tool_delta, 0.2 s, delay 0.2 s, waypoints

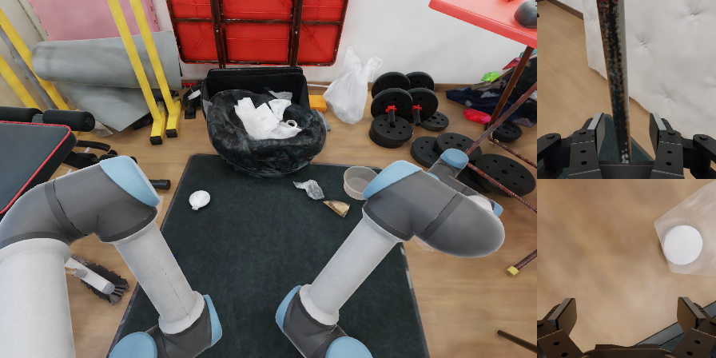R 618 904 603, 0 100 0, -61 0 -79, 85. L 85 437 -226, 58 54 -60, -72 0 -70, 40. Camera 953, 0 77 64, 100 -1 0

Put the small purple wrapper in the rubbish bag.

R500500500500499499500 L498500501500499499520
